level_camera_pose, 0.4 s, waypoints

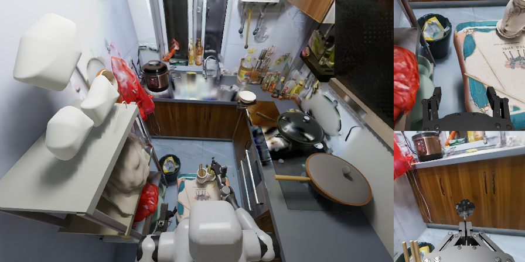R 171 1104 645, -26 -5 96, 95 13 27, 2. L -161 1166 297, 10 58 81, 99 -2 -10, 72. Camera 1351, 2 75 67, 100 -3 0
R543776411474495596595513527002 L460791324510558581599498490072

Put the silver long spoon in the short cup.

R542793410474496596595513527000
